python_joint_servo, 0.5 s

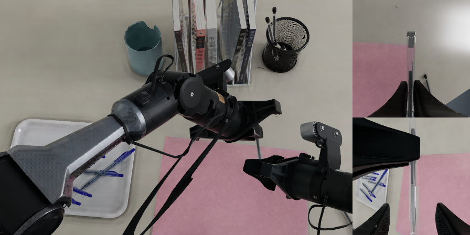R joints 6 69 -20 81 41 -50, 222 -133 134, 40 67 -62, 5 -70 -72, 47. L joints -47 114 -88 -37 43 -26, 287 -123 143, 4 -61 -79, 4 -79 61, 7. Camera 3 -4 853, 40 2 -92, 1 -100 -2
right.servo_j([0.103, 1.199, -0.350, 1.409, 0.710, -0.871])
right.gripper.move(0.047)
left.servo_j([-0.812, 1.998, -1.531, -0.644, 0.752, -0.462])
left.gripper.move(0.007)

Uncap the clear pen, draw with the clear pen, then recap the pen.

right.servo_j([0.101, 1.200, -0.352, 1.407, 0.715, -0.872])
right.gripper.move(0.032)
left.servo_j([-0.812, 1.998, -1.531, -0.645, 0.751, -0.462])
left.gripper.move(0.000)
